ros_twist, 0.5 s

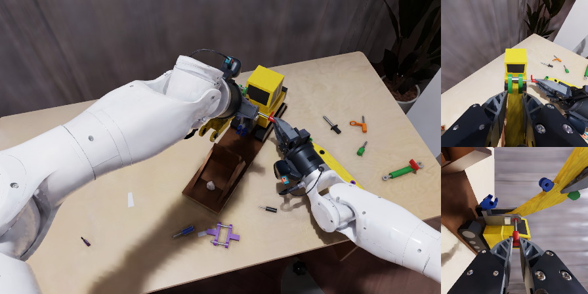R 550 -198 123, 96 27 0, 1 -2 100, 11. L 560 -88 219, 46 -46 -76, -69 -72 2, 20. Camera 84 62 819, 52 -12 -84, -23 -97 0

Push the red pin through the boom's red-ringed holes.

right_twist: {linear: {x: 0.006, y: 0.007, z: 0.000}, angular: {x: 0.00, y: 0.00, z: 0.00}}
right_gripper: {position: 0.000}
left_twist: {linear: {x: 0.000, y: 0.000, z: 0.000}, angular: {x: 0.00, y: 0.00, z: 0.00}}
left_gripper: {position: 0.000}
